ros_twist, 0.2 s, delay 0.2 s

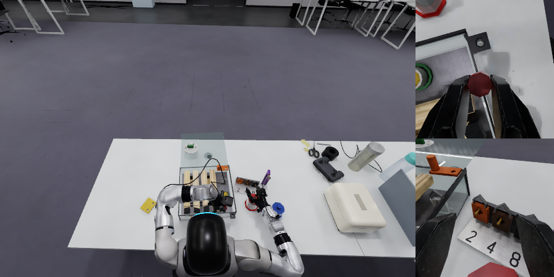R 310 -245 130, 93 25 -28, 25 -97 -5, 49. L 203 -93 143, -12 -47 -88, -97 23 1, 17. Camera -108 13 1027, 65 -3 -76, -3 -100 2

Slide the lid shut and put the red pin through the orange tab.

right_twist: {linear: {x: 0.092, y: 0.094, z: 0.004}, angular: {x: -0.01, y: 0.03, z: 0.43}}
right_gripper: {position: 0.050}
left_twist: {linear: {x: 0.006, y: 0.136, z: 0.022}, angular: {x: 0.08, y: 0.01, z: 0.27}}
left_gripper: {position: 0.000}
